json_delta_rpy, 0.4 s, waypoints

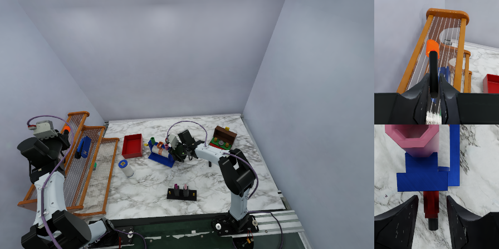R 366 -23 74, 33 62 -71, 88 -47 0, 41. L 376 503 324, 95 29 -10, 29 -96 -1, 13. Camera -111 -68 879, 67 -4 -74, -8 -100 -2

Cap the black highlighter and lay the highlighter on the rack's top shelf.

{"right": {"rotation": {"roll": 0.1, "pitch": -0.1, "yaw": 0.1}, "grip": 0.49}, "left": {"position": {"x": -2.9, "y": 0.8, "z": -9.5}, "rotation": {"roll": -1.0, "pitch": 1.8, "yaw": 0.5}, "grip": 0.13}}
